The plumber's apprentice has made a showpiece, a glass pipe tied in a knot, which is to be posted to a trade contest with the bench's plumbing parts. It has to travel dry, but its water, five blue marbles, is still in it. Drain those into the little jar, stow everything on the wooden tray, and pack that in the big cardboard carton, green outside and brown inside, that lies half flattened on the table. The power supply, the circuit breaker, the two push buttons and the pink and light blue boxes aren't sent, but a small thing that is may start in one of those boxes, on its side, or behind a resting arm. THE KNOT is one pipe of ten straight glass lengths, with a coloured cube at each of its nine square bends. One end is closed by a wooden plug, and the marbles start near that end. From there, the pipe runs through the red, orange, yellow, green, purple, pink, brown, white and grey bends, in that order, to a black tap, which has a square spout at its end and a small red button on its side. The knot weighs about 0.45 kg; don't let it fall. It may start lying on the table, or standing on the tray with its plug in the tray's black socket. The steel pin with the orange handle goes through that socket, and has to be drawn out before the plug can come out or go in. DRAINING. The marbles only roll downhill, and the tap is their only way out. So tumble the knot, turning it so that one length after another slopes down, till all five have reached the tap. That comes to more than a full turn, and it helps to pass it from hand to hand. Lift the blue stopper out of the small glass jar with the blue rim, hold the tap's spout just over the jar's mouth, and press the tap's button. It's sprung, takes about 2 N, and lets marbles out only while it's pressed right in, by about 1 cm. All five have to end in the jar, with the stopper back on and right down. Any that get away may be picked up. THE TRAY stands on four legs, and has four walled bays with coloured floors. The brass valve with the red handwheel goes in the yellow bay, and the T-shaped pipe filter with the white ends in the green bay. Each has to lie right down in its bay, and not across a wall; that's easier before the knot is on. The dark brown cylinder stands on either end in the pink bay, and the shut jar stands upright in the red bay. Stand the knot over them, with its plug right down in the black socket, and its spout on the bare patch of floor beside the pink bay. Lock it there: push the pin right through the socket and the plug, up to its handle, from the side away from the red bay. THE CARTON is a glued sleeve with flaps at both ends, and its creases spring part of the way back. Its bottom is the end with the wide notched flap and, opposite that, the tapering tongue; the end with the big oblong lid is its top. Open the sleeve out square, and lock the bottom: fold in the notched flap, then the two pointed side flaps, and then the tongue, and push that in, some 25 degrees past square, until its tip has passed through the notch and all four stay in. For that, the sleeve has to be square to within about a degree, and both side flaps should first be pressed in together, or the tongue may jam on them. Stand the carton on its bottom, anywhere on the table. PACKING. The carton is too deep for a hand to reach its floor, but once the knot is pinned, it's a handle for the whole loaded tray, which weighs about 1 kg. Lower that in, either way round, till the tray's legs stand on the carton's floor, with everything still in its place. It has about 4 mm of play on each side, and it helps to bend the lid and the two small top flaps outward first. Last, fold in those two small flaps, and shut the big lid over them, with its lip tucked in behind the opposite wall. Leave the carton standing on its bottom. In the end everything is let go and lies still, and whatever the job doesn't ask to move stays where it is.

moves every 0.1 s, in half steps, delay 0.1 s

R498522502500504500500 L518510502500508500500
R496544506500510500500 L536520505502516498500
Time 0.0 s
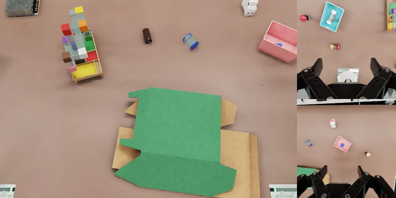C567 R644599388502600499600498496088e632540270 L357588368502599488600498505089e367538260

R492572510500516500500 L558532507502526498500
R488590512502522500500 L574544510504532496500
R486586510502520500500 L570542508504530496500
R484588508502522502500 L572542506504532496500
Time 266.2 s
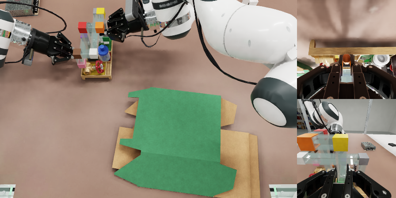C567 R458677395406535501501499600024e576601304 L438697378579562501499499600016e375563304

R502504498 L532502501
R502504498 L530502501
R502504498 L528502501
R502504498 L524502501
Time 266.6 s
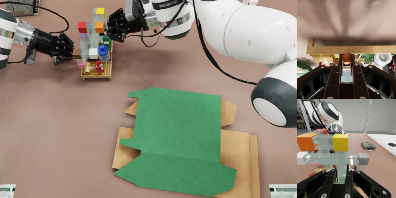C567 R458677395406535501501499600024e576601304 L440697379579562501499499600016e376563304

R502504498 L522502500
R502504498 L518502500
R502504498 L518502500
R502504498 L514502500
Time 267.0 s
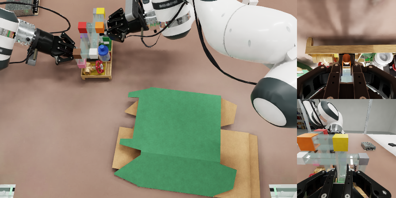C567 R458677395406535501501499600024e576601304 L441697379579562502499499600016e376563304

R502504498 L510502500
R502504498 L508502500
R502504498 L508502500
R502504498 L506500500
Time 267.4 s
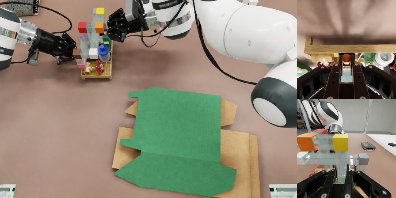C567 R458677395406535501501499600024e576601304 L442697379579562502498500600016e377563304

R502504498 L506500500
R502504498 L506500500
R502504498 L506500500
R502504498 L506500500
R502504498 L506500500
R502504498 L506500500
R502504498 L506500500
R502504498 L506500500
R502504498 L506500500
R502504498 L502498500500502500514
R502504498 L496498500500502500512
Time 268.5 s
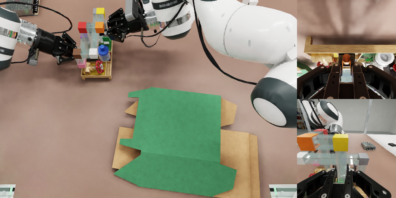C567 R458677395406535501501499600024e576601304 L442697379578562502498500600016e377563304

R502504498 L490492500500502500512
R502504498 L480486502500502500506
R502504498 L462480505
R502504498 L446472505
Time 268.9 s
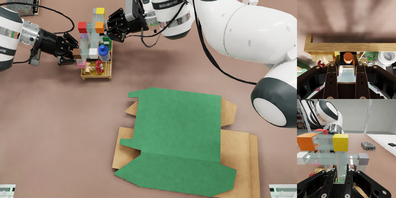C567 R458677395406535501501499600024e576601304 L443696378578562501498500600028e378563304

R502504498 L436474503
R502504498 L434476499
R502504498 L436482493
R502504498 L440486489
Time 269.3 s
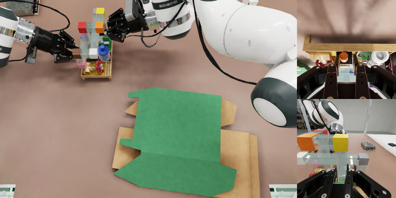C567 R458677395406535501501499600024e576601304 L439695380579561503496500600028e377563304

R502504498 L448496485
R502504498 L454502483
R502504498 L460510481502506502473
R502504498 L464518479502506502473
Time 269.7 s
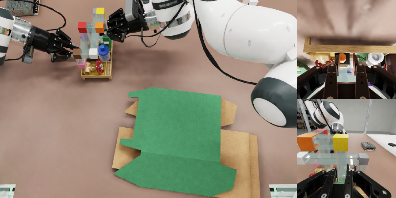C567 R458677395406535501501499600024e576601304 L437695381579561503496501600027e376563304

R502504498 L466520481502506500473
R502504498 L466520483502506500488
R502504498 L470516487504506500500
R502504498 L476508491504506500500
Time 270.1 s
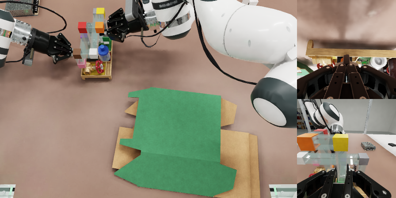C567 R458677395406535501501499600024e576601304 L437698379579562502496502600000e376564305

R502504498 L482504494506506500500
R502504498 L488500496506506500500
R502504498 L492500496506506500500
R502504498 L492500498506506500500
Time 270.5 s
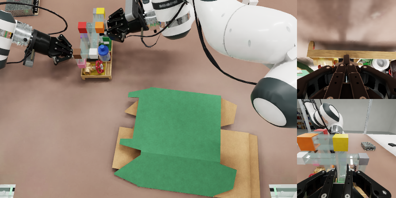C567 R458677395406535501501499600024e576601304 L438698379579561501496502600000e376564305

R502504498 L494502498506504500500
R502504498 L498502498506504500500
R502504498 L502502498506504500500
R502504498 L504502498506504500500
R502504498 L504500498506506500500
R502504498 L504500498506506500500
R502504498 L504500498506506500500
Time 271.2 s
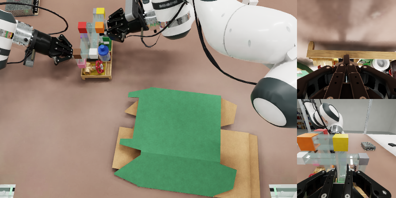C567 R458677395406535501501499600024e576601304 L438699379578562502496502600000e376564305

R502504498 L504500498506506500500
R502504498 L504500498506506500500
R502504498 L504500498504506500500
R502504498 L504498498504506500500
R502504498 L504498498504506500500
R502504498 L504498498504506500500
R502504498 L504498498504506500500
R502504498 L504498498504506500500
R502504498 L504498498504506500500
R502504498 L504498498504506500500
R502504498500500498515 L500496498504506500500
R502504498500500498515 L494492498504506500500
R502504498500500498515 L490488498504506500500
R502504500500500498511 L486484498504506500500
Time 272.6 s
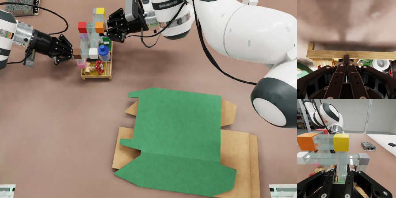C567 R457678394406535500500499600039e576601304 L438699379578562502496502600000e376564305

R506494508 L480482498504506500500
R508484512 L476478497504506500500
R506482512 L472474497504506500500
R506484510 L472474497504506500500
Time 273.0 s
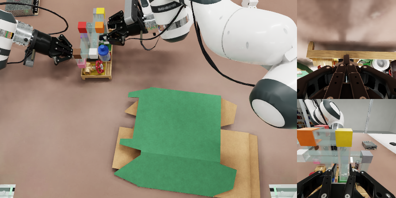C567 R457679394406535501501499600039e576602304 L438698379578562502496502600000e376564305

R506488506 L472476495504506500500
R506492500 L474478495504506500500
R504496498 L474480493504506500500
R502500494 L474480493504506500500
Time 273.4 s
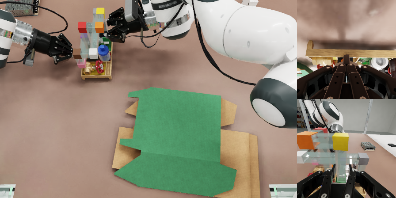C567 R458677395406535502501498600039e576601304 L438698379578562502496501600000e376563305

R502504494 L474480493504506500500
R502504494 L474482491504506500500
R502502494 L476488491
R502502496 L482496488
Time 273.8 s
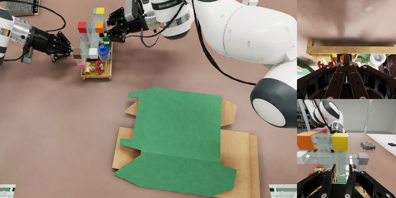C567 R458678395407536501501499600039e576601304 L436695380579562501498500600000e375563304

R500500496 L490504486
R500498496 L498506488
R500498496 L502504494
R500498496
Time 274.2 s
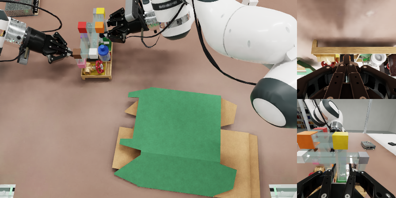C567 R458678395407536501501499600039e576601304 L434695378579562501499500600000e374562303

L504500504
L504500504
L504500504
L504500504
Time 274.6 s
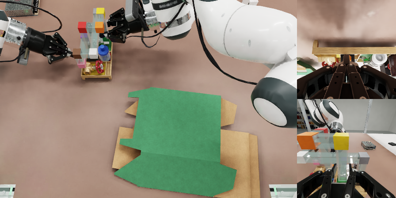C567 R458677395407536501501499600039e576600304 L434695378579562501499500600000e374562303

L502500504
L502502504
L500502504
L500502504
L500502504
R510496502 L484488502
R520492502 L468474497
R538484499 L454454479
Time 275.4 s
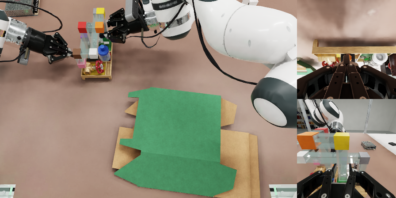C567 R458677394407536501501500600039e577599304 L434695379579562501499499600000e374560302

R554478497 L447438457
R552476497 L453440449
R558470489 L462436429
R562468481 L468438417
